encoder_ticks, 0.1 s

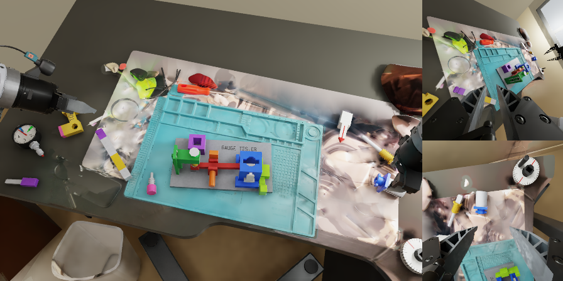R joints 11 -30 -28 -91 -157 -40 -67, 416 -304 122, -4 2 -100, -97 24 4, 59. L joints -10 -18 35 -64 -81 37 -62, 446 373 167, 27 -65 -71, -41 -75 52, 19. Camera 83 40 790, 47 7 -88, 16 -99 0
2177,1702,1725,1013,263,1594,1282,59,1936,1846,2443,1318,1128,2464,1346,19

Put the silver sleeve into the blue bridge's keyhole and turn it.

2137,1638,1713,1074,258,1562,1308,60,1936,1846,2443,1318,1128,2464,1346,19
